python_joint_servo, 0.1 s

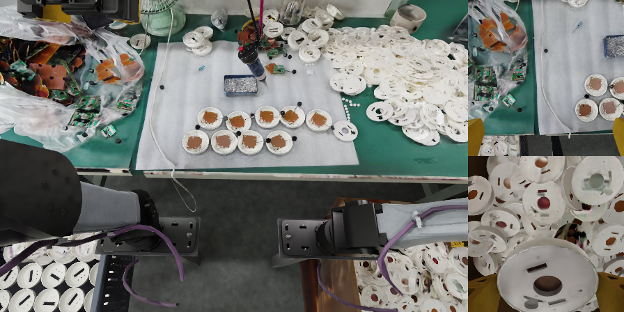R joints -95 128 70 -35 0 -18, -30 -543 131, 0 4 -100, -97 -23 0, 64. L joints 12 77 97 -82 7 11, 279 228 523, 48 -2 -88, -2 -100 1, 93. Camera -85 9 768, 45 1 -89, 2 -100 0
right.servo_j([-1.651, 2.228, 1.224, -0.604, 0.008, -0.314])
right.gripper.move(0.064)
left.servo_j([0.202, 1.345, 1.695, -1.436, 0.118, 0.195])
left.gripper.move(0.093)

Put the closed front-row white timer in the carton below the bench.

right.servo_j([-1.672, 2.383, 1.386, -0.586, -0.004, -0.318])
right.gripper.move(0.051)
